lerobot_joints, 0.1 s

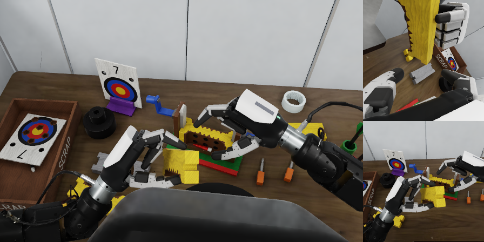R joints -44 -44 49 -19 5 -4 0, 383 -20 260, -20 84 -51, 59 52 62, 60, tips -5 100 187, -5 178 181, -14 122 115, -33 124 111, -52 128 109. L joints -25 44 -68 -27 -2 -16 52, 310 37 287, -17 -98 5, 66 -7 74, 47, tips 10 108 183, 8 174 178, 17 123 114, 36 124 110, 55 128 108. Camera -3 21 815, 61 2 -79, 4 -100 0
{"right_j1.pos": -43.8, "right_j2.pos": -44.5, "right_j3.pos": 49.1, "right_j4.pos": -18.6, "right_j5.pos": 5.4, "right_j6.pos": -4.2, "right_j7.pos": 0.4, "right_grip.pos": 57, "right_thumb_x.pos": -5.4, "right_thumb_y.pos": 99.8, "right_thumb_z.pos": 186.8, "right_index_x.pos": -4.6, "right_index_y.pos": 178.4, "right_index_z.pos": 181.3, "right_middle_x.pos": -14.1, "right_middle_y.pos": 122.1, "right_middle_z.pos": 114.7, "right_ring_x.pos": -33.3, "right_ring_y.pos": 124.1, "right_ring_z.pos": 111.3, "right_little_x.pos": -52.1, "right_little_y.pos": 127.7, "right_little_z.pos": 109.0, "left_j1.pos": -24.6, "left_j2.pos": 43.8, "left_j3.pos": -68.5, "left_j4.pos": -27.4, "left_j5.pos": -2.1, "left_j6.pos": -15.6, "left_j7.pos": 52.3, "left_grip.pos": 45, "left_thumb_x.pos": 9.6, "left_thumb_y.pos": 108.1, "left_thumb_z.pos": 183.2, "left_index_x.pos": 7.8, "left_index_y.pos": 173.7, "left_index_z.pos": 178.1, "left_middle_x.pos": 17.1, "left_middle_y.pos": 123.5, "left_middle_z.pos": 114.2, "left_ring_x.pos": 35.6, "left_ring_y.pos": 123.9, "left_ring_z.pos": 110.1, "left_little_x.pos": 54.9, "left_little_y.pos": 127.7, "left_little_z.pos": 107.8}

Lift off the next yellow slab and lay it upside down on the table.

{"right_j1.pos": -39.6, "right_j2.pos": -37.1, "right_j3.pos": 48.8, "right_j4.pos": -15.8, "right_j5.pos": 10.6, "right_j6.pos": -7.1, "right_j7.pos": -3.5, "right_grip.pos": 64, "right_thumb_x.pos": -5.4, "right_thumb_y.pos": 100.1, "right_thumb_z.pos": 186.8, "right_index_x.pos": -4.7, "right_index_y.pos": 178.3, "right_index_z.pos": 181.3, "right_middle_x.pos": -14.1, "right_middle_y.pos": 122.1, "right_middle_z.pos": 114.5, "right_ring_x.pos": -33.3, "right_ring_y.pos": 124.1, "right_ring_z.pos": 111.2, "right_little_x.pos": -52.1, "right_little_y.pos": 127.7, "right_little_z.pos": 109.0, "left_j1.pos": -18.2, "left_j2.pos": 43.6, "left_j3.pos": -63.5, "left_j4.pos": -31.0, "left_j5.pos": 3.2, "left_j6.pos": -8.8, "left_j7.pos": 57.6, "left_grip.pos": 24, "left_thumb_x.pos": 9.6, "left_thumb_y.pos": 107.9, "left_thumb_z.pos": 183.3, "left_index_x.pos": 7.8, "left_index_y.pos": 173.8, "left_index_z.pos": 178.1, "left_middle_x.pos": 17.1, "left_middle_y.pos": 123.5, "left_middle_z.pos": 114.2, "left_ring_x.pos": 35.6, "left_ring_y.pos": 123.9, "left_ring_z.pos": 110.1, "left_little_x.pos": 54.9, "left_little_y.pos": 127.7, "left_little_z.pos": 107.8}
